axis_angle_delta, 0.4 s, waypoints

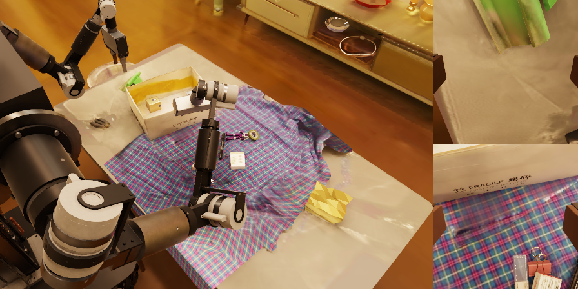R 529 -10 160, 23 54 -81, 92 -38 1, 68. L 480 461 132, -4 -2 -100, 0 -100 2, 74. Camera 12 -788 1014, 42 52 -75, 77 -63 0

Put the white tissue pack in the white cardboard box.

right position: 4.0 -16.2 -2.5; rotation: -0.42 0.27 -0.87 14.9; gripper: 6.8
